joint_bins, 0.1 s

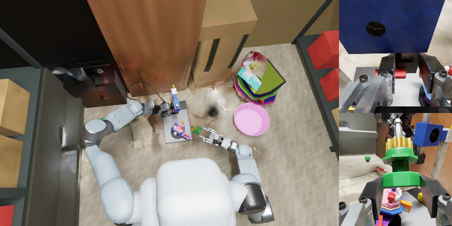R joints -80 67 34 76 18 37 -63, 363 -157 237, 55 83 -6, 83 -54 16, 42. L joints -6 -62 89 -59 -65 -22 36, 514 -38 221, 5 -86 -52, -100 -5 -2, 26. Camera 51 38 1493, 34 -2 -94, -11 -99 -1

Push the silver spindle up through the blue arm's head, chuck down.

128 128 128 128 128 128 128 70 128 128 128 128 128 128 128 30
